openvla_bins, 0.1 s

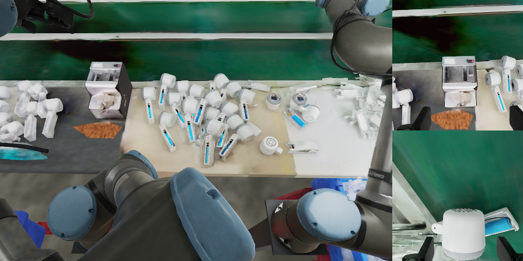R 746 -322 1010, 37 73 57, 40 -68 62, 72. L -339 -240 532, 2 2 100, 100 2 -2, 88. Camera 764, 0 -51 -86

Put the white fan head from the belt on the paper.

130 131 131 128 129 128 211 128 128 128 128 128 128 255
